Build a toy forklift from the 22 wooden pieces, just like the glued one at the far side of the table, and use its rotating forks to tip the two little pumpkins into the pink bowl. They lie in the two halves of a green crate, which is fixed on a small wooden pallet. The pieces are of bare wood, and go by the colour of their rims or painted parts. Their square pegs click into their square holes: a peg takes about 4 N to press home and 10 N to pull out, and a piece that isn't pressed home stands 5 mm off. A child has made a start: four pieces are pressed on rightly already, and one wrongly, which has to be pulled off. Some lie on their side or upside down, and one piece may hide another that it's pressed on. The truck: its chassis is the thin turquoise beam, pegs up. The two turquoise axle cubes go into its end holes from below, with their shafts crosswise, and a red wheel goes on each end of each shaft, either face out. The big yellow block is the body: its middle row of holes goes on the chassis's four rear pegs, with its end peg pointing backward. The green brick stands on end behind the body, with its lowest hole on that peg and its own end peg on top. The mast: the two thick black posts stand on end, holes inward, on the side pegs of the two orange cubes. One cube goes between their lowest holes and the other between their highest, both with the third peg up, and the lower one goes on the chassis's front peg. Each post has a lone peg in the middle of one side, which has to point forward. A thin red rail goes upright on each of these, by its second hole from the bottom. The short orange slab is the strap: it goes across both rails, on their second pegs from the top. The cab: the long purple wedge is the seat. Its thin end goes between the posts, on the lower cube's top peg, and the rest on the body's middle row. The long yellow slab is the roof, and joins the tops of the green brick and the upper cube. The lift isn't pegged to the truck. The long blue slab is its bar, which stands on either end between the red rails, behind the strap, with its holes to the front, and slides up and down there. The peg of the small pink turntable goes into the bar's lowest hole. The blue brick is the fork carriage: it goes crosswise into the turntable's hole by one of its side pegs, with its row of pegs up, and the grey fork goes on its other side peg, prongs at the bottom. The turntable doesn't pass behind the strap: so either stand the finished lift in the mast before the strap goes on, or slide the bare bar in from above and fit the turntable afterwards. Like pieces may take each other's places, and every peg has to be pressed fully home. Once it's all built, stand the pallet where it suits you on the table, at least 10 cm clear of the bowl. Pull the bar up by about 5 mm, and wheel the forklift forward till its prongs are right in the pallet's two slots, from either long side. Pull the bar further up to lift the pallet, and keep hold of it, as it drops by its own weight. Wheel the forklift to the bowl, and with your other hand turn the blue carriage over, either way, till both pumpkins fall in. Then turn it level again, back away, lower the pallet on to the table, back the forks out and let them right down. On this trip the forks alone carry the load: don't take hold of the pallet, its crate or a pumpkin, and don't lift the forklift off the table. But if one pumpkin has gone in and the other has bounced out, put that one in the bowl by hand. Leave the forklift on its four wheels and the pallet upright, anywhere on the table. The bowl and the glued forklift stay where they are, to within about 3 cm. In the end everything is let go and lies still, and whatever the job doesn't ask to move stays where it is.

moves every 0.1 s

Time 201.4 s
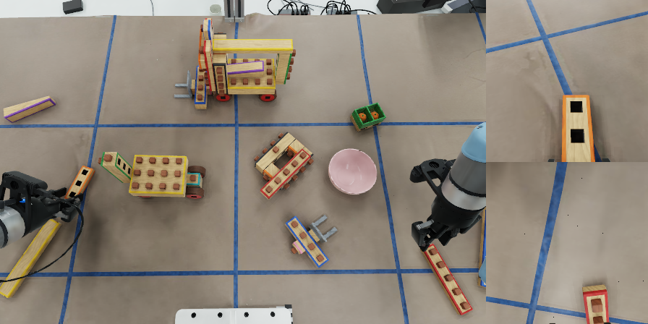C570 R610683266511591460597499524048 L393698301519582554594500467047

R537512471500484501500
R522507482500490500500
R511504490500494500500
R505502494500497500500
R501500497
